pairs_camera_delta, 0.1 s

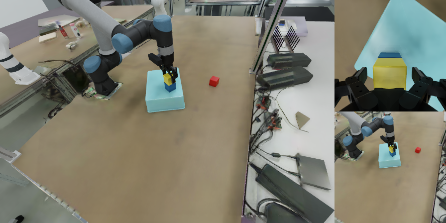R 10 -189 801, 10 65 75, -56 -59 58, 80. Camera 667, -11 -65 -76

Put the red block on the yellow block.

position x=-1 y=-9 z=-10 rotation rx=+0.1 ry=+0.1 rz=+0.0 grip=-1
